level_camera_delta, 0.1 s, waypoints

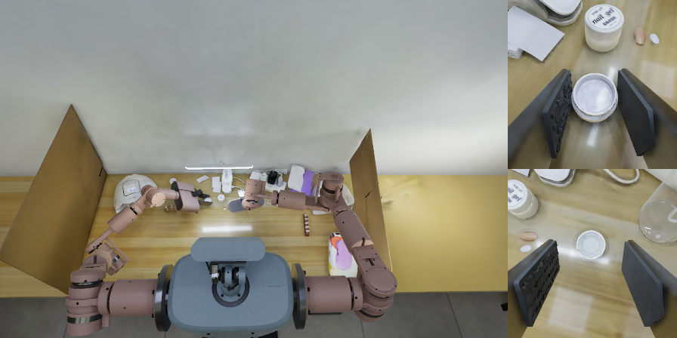R -31 1316 684, -14 87 48, 96 1 27, 48. L -196 1357 716, 67 70 26, 36 1 -93, 33. Camera 1380, 2 83 55, 100 -2 0

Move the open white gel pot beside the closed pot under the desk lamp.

R500500500500500500499 L500500500500500500497
